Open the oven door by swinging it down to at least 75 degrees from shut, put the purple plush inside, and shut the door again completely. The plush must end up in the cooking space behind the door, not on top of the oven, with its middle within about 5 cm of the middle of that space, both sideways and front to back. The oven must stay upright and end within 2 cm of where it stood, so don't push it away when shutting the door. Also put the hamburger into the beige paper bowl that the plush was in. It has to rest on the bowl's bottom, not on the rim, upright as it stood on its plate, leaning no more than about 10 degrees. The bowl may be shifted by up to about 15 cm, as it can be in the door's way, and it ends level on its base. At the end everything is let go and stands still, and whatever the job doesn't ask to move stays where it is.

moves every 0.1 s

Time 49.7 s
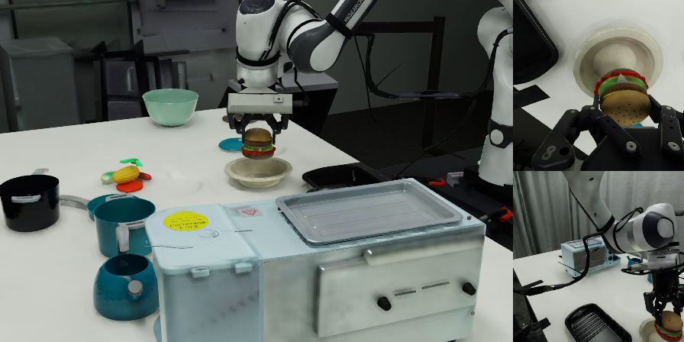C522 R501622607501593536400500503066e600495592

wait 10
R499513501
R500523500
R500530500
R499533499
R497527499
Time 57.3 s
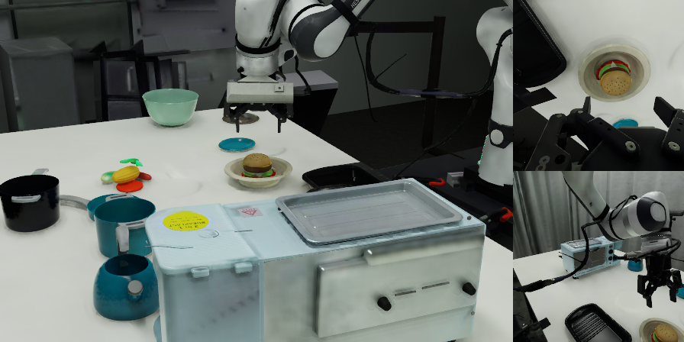C522 R501614598501593536400500503088e603493591

hold
hold
hold
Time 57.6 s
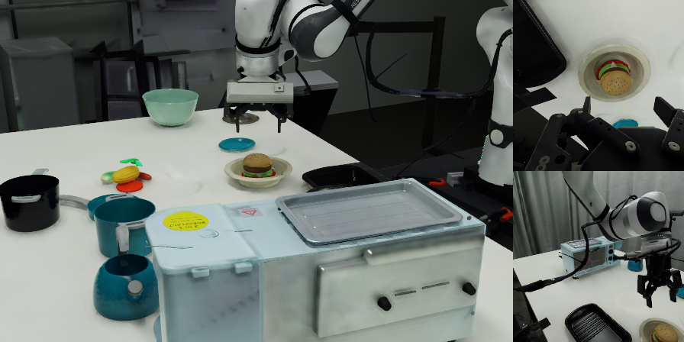C522 R501614598501593536400500503088e603493591

done
